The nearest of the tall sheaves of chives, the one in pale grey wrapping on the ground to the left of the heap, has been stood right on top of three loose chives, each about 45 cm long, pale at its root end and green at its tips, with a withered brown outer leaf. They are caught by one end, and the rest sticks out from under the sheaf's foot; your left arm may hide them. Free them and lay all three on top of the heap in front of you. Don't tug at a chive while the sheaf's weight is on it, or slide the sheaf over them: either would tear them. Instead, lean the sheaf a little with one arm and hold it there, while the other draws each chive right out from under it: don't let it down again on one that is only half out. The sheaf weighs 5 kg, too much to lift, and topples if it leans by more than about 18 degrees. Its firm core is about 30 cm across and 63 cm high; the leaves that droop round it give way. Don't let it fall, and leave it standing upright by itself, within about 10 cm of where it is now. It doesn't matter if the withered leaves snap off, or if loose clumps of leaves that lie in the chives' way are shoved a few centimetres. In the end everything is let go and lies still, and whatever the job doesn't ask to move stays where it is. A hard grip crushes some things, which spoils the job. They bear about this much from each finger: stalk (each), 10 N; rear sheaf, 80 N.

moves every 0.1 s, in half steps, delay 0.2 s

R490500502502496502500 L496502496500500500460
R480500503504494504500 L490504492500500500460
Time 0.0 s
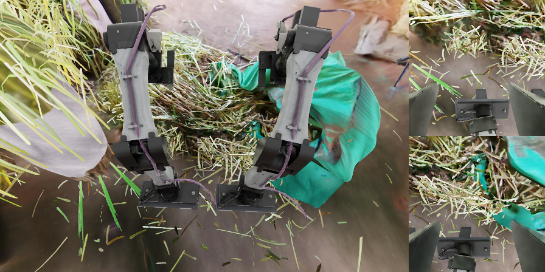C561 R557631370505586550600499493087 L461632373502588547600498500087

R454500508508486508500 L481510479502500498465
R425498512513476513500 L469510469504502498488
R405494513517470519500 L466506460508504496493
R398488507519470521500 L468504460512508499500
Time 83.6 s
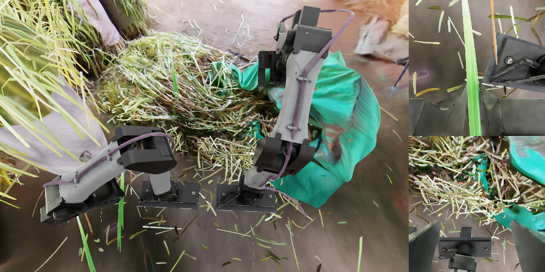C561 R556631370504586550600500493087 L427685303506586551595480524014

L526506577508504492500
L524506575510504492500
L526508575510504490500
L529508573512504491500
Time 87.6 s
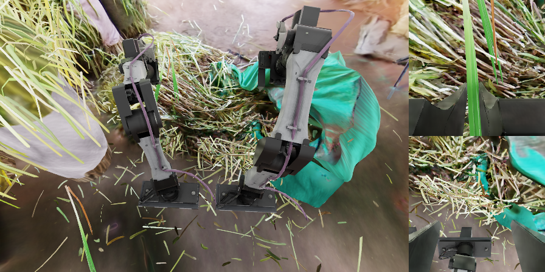C561 R556631370504586550600500493087 L450679422518574565598481494014

L490554588495478518500
L493552560493482514500
L487558557493480516500
L483558565497478518500
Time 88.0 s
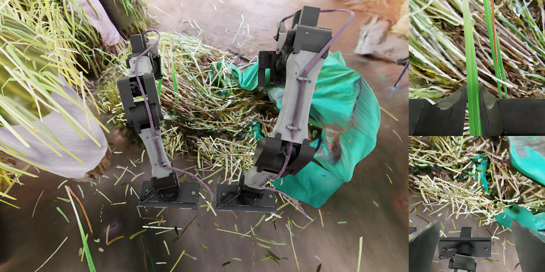C561 R556631370504586550600500493087 L450683433510575565599486500014

L484562579497476520500
L489572570495478518500
L489572560493480516500
L486562547495482514500
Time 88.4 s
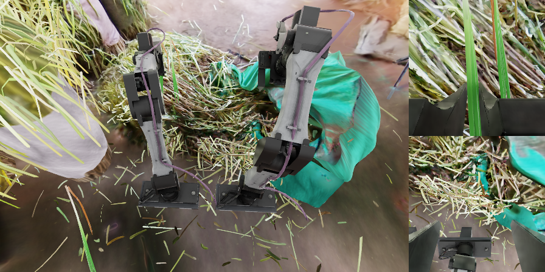C561 R556631370504586550600500493087 L449688443501575567599491508014

L486552539495484512500
L488550531496488510500
L493548526496492510500
L495552518494494508500
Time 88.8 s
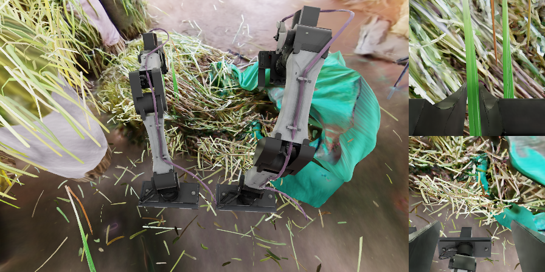C561 R556631370504586550600500493087 L448694451495575566599495514014

L497552516494494508500
L497550516494494508500
L499546512494494508500
L500546510494494506500
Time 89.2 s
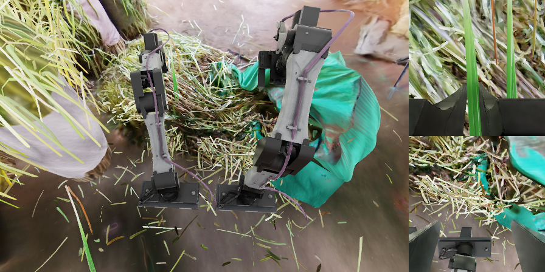C561 R556631370504586550600500493087 L447696454493574566599496515014

L500548510494496506500
L500546508494496506500
L500544506494496506500
L500540504494496506500
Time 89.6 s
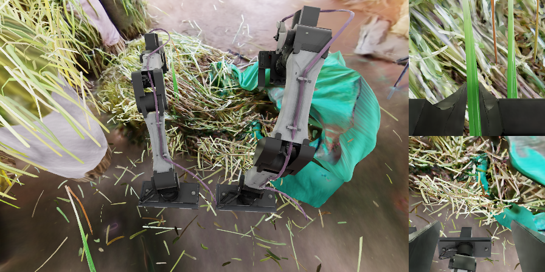C561 R556631370504586550600500493087 L447697455492574566599497515014

L500536504496496506500
L500536504494496506500
L500538502494496506500
L500534502496496506500
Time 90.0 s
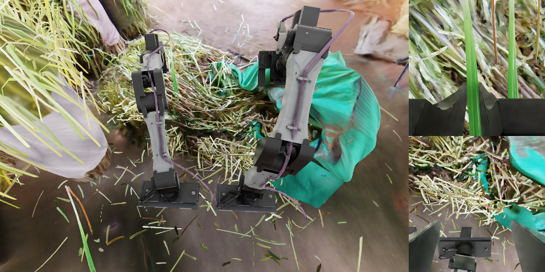C561 R556631370504586550600500493087 L447698456492575566599497515014

L500522498496496504500
L500512498
L500508498
L500504498
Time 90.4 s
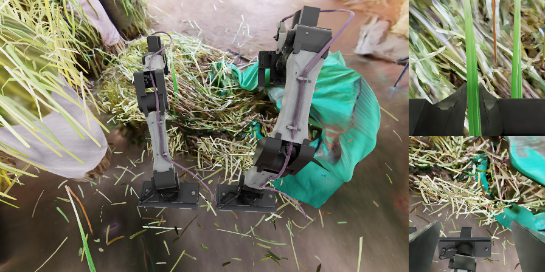C561 R556631370504586550600500493087 L447702456489576565599499517014

hold
hold
hold
L500502500500502500518
L500502500500502500518
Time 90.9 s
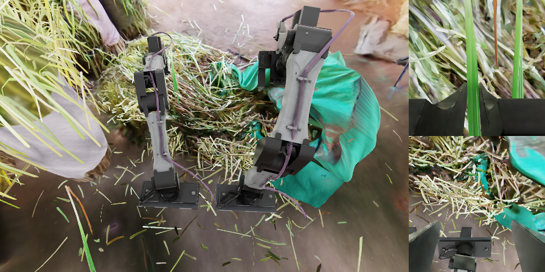C561 R556631370504586550600500493087 L447702456489576564598500518014

L500502498500502500512
hold
hold
hold
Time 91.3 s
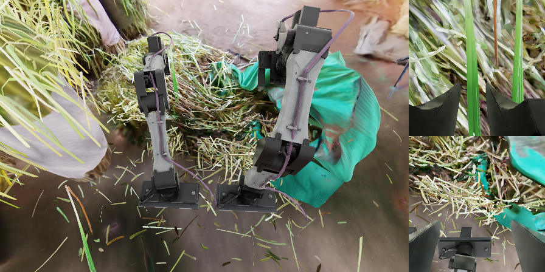C561 R556631370504586550600500493087 L447702456489576564598500518031

L502490494
L501480488
L500460468498500500515
L498440450498502498515
L493416434500502498509
L489392433508504496500
L487394437510506496500
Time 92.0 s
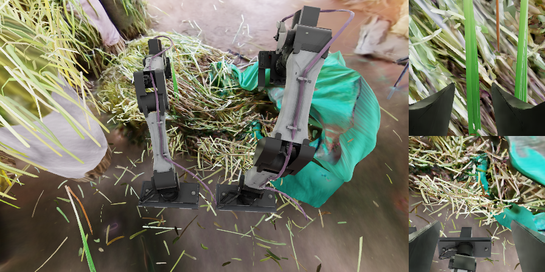C561 R556631370504586550600500493087 L448704450490579560598500518045

L477414429508506496500
L472438419504504496500
L472450413502506496500
L474452415504506496500
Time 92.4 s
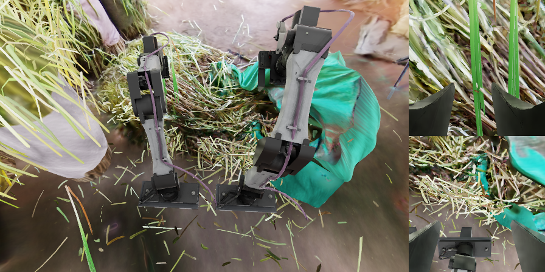C561 R556631370504586550600500493087 L447694439492579561599497516045

L474452415506506498500
L474454413506506498500
L479460439506506498500
L479466441506506500500
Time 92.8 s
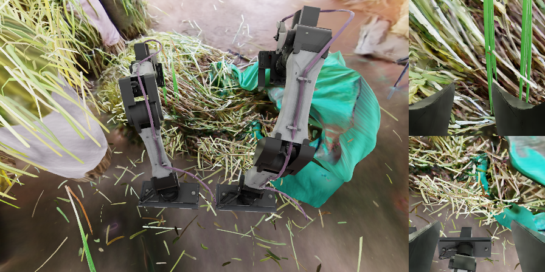C561 R556631370504586550600500493087 L444691425495581559599495515045

L479474431504506500500
L476478413502506498500
L479472439506504500500
L481476439506506500500
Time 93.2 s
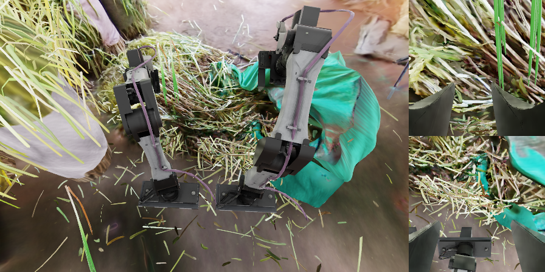C561 R556631370504586550600500493087 L441691414497582557599494514045

L483484429504506500500
L476490413504506500500
L481484439506504502500
L483486443506506502500
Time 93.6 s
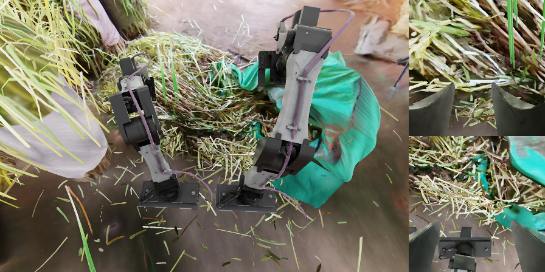C561 R556631370504586550600500493087 L438691403498583556599493514045

L485494435506506502500
L480500417504504500500
L480502415504504502500
L482502417506506502500
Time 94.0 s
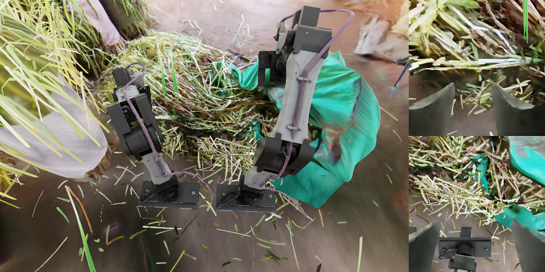C561 R556631370504586550600500493087 L434693390498583555599493514045

L484506417506506502500
L484510419506506504500
L486512421506506504500
L489512427506506504500
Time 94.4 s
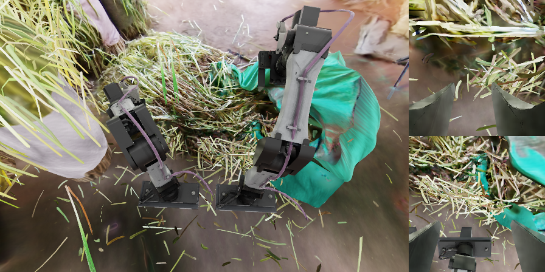C561 R556631370504586550600500493087 L431696378498584554599493515045

L490512425506506504500
L492514426506506504500
L493512438506506504500
L495514436506506504500
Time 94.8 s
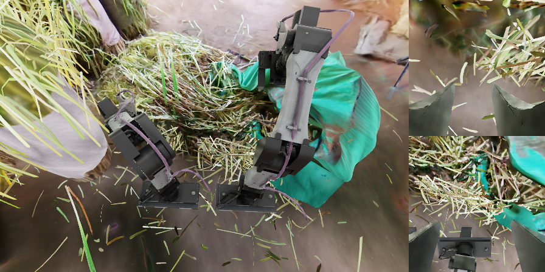C561 R556631370504586550600500493087 L429700365497584554598493516045

L495518430506504504500
L498512448506504504500
L500512450506506504500
L499514444506504504500
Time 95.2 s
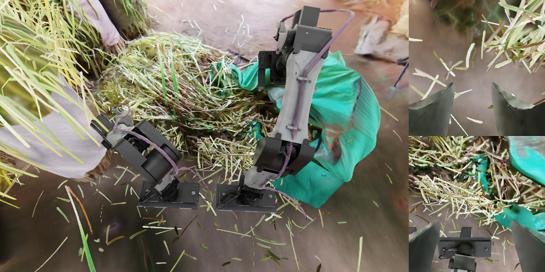C561 R556631370504586550600500493087 L426704354495584553598494518045

L495518432506502506500
L497516432506502506500
L497514438506504506500
L495512444508504506500
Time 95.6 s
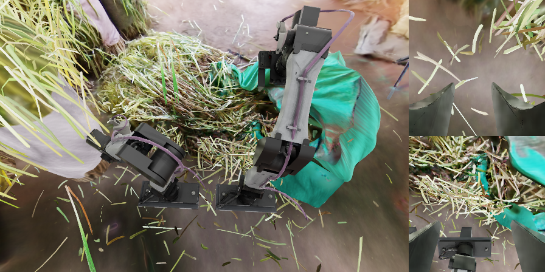C561 R556631370504586550600500493087 L424708342492584553598495522045

L493510448508504506500
L493510448508502506500
L492510450508502506500
L492510452508502504500
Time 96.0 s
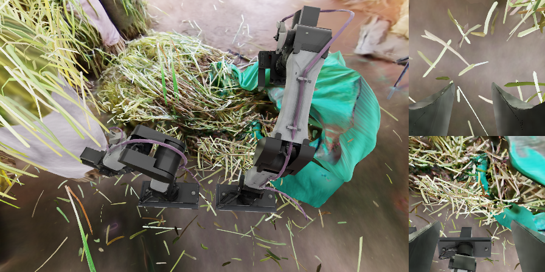C561 R556631370504586550600500493087 L421710333488584554597498525045

L486508451508502504500
L480504451510500506500
L464496450510498510500
L448488447509498512500
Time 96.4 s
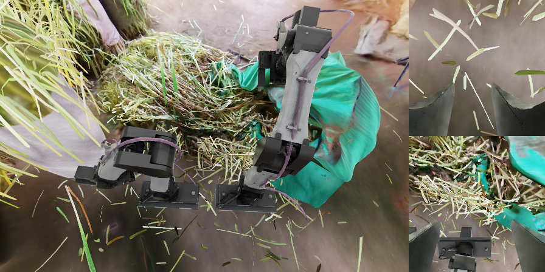C561 R556631370504586550600500493087 L419712323486583554596497529045

L437486443509498514500
L435486441509498514500
L450486458509500514500
L450488458507500514500
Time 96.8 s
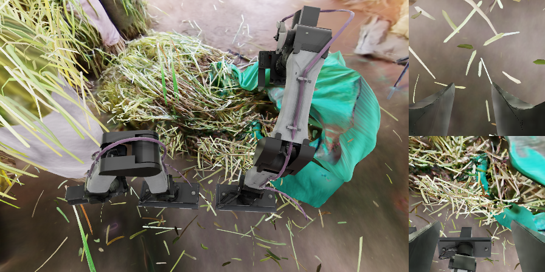C561 R556631370504586550600500493087 L413713313482582555594498535045

L448488451509498512500
L446490447508496510500
L443492443508494510500
L443494441508494510500
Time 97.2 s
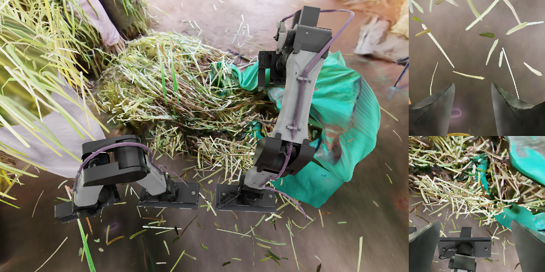C561 R556631370504586550600500493087 L405714305478580555593499538045

L441496435510494510500
L441500435510494510500
L441504433510494510500
L441506433508494508500
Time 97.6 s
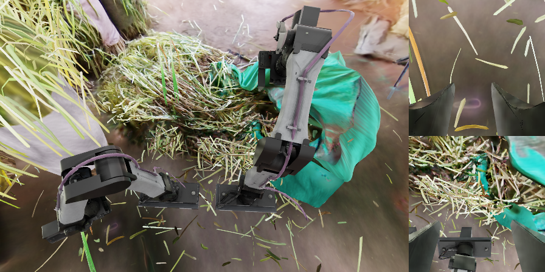C561 R556631370504586550600500493087 L397716294475579556591499542045

L443510433508494508500
L443512433508492508500
L447514435510492506500
L453520436510492506500
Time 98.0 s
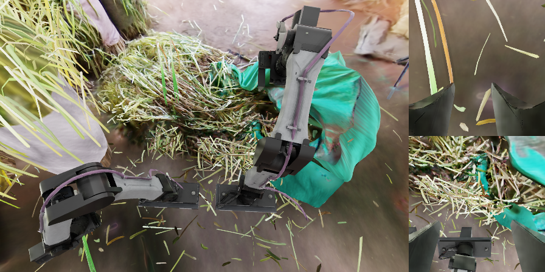C561 R556631370504586550600500493087 L388720283472578556589499546045

L457522436508494506500
L467518444508494506500
L478516451506496506500
L488512457506498506500
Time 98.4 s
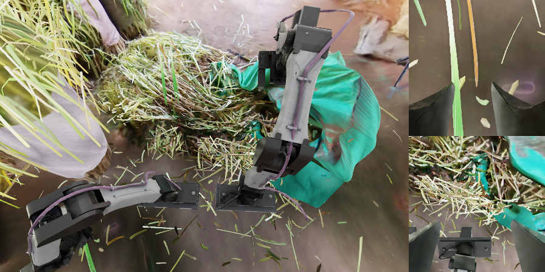C561 R556631370504586550600500493087 L381725272470577557587497550045

L494510464506498506500
L496508468506498506500
L497504474506498506500
L499502478504500508500
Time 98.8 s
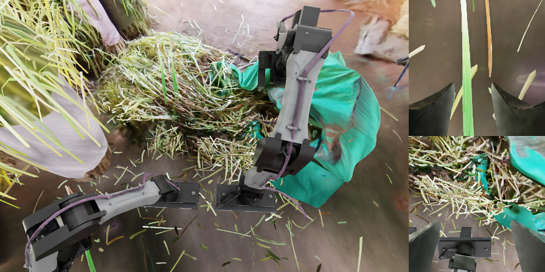C561 R556631370504586550600500493087 L380730266469576557586496551045

L501500482504500508500
L501500482504500506500
L501500482504498506500
L501500484504498506500
